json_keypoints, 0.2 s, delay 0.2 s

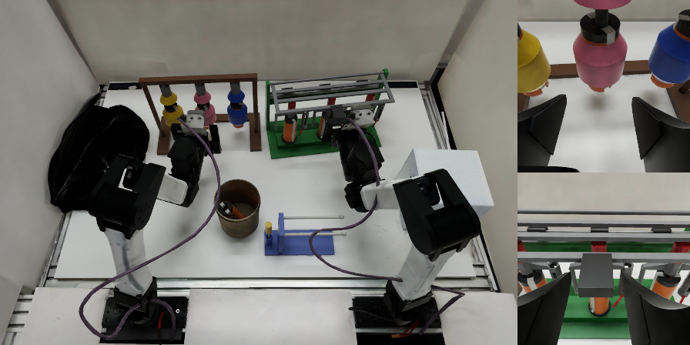R 463 -183 196, 98 12 15, 12 -99 1, 54. L 487 193 105, 99 -7 -8, -7 -100 1, 73. Camera -178 14 954, 52 1 -85, 0 -100 -2
{"right": {"points": [345.0, -197.6, 178.2, 458.2, -146.3, 195.8, 467.2, -219.8, 196.6]}, "left": {"points": [367.9, 201.3, 115.3, 484.2, 146.8, 105.9, 490.3, 239.9, 104.9]}}

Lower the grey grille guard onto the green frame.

{"right": {"points": [311.6, -203.5, 190.4, 425.4, -153.0, 207.3, 433.8, -226.7, 208.1]}, "left": {"points": [367.9, 201.4, 115.2, 484.2, 146.8, 105.8, 490.3, 240.0, 104.9]}}
